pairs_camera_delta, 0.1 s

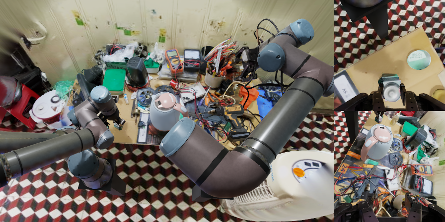R 303 -176 879, -36 22 91, -21 -97 15, 63. L -273 64 1093, 1 43 90, -83 -49 25, 35. Camera 1069, 2 -49 -87

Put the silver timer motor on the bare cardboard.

R: position x=+0 y=+0 z=+0 grip=+1 | L: position x=-4 y=+7 z=+3 rotation rx=+0.2 ry=+0.2 rz=+0.0 grip=-35
